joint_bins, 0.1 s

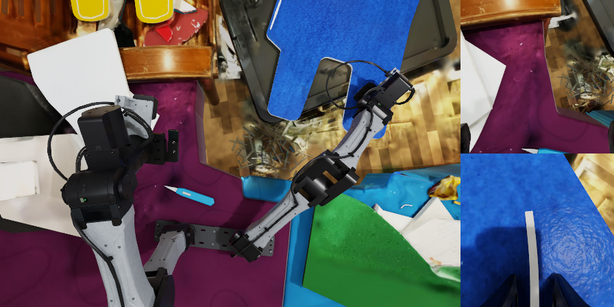R joints -36 155 131 -31 0 -1, 522 -472 -7, 46 -33 -82, -57 -82 0, 28. L joints 13 78 99 -83 6 11, 283 138 317, 48 1 -88, 1 -100 -1, 98. Camera 215 -71 916, 7 5 -100, 11 -99 -5

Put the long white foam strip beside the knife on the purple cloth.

128 128 128 128 128 128 70 128 128 128 128 128 128 255
